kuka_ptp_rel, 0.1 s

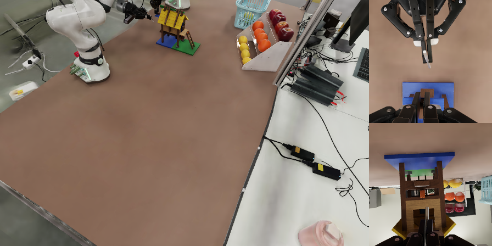R joints -31 -43 145 -116 -53 107 -32, 17 5 134, 97 15 -18, -15 99 4, 4. L joints 34 -11 -114 -128 -16 130 107, 78 6 192, -5 -1 -100, -7 100 -1, 10. Camera 861 -1141 862, -23 53 -82, 88 47 6

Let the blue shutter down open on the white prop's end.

R: PTP_REL {A1 0.02, A2 -0.14, A3 -0.41, A4 -0.22, A5 -0.03, A6 0.33, A7 0.00}
R: GRIP(0.0)
L: GRIP(0.0)
